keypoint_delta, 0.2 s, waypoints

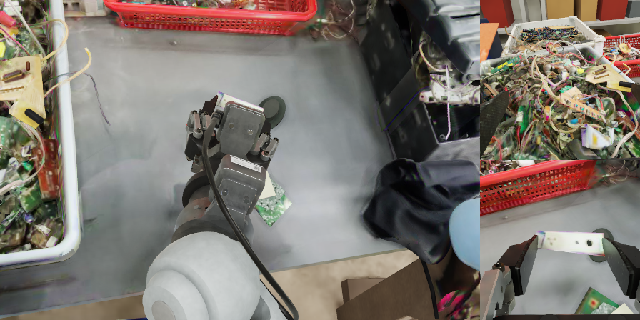R 97 697 360, 19 53 83, 96 6 -26, 60. L -230 573 225, 7 24 97, 100 -2 -6, 100. Camera 772, 13 91 38, 99 -14 0

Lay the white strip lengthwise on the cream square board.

R498509479532515488502512482
